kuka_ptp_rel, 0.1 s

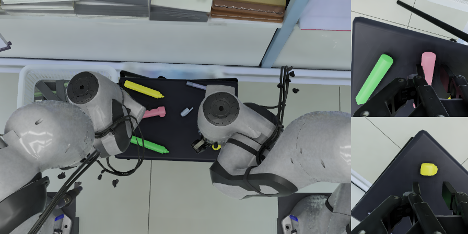R joints 70 -8 -20 -167 -10 159 19, 211 -97 -206, 0 -2 -100, -62 78 -1, 38. L joints -61 5 11 -162 -65 173 91, 277 116 -240, 4 -20 -98, 98 21 0, 30. Camera -3 -18 1145, 19 1 -98, 0 -100 -1

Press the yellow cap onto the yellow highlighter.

R: PTP_REL {A1 -0.26, A2 -0.32, A3 0.22, A4 -0.51, A5 -0.27, A6 0.28, A7 0.69}
R: GRIP(38.0)
L: PTP_REL {A1 -0.08, A2 -0.28, A3 0.01, A4 -0.31, A5 0.20, A6 0.04, A7 -0.31}
L: GRIP(29.9)
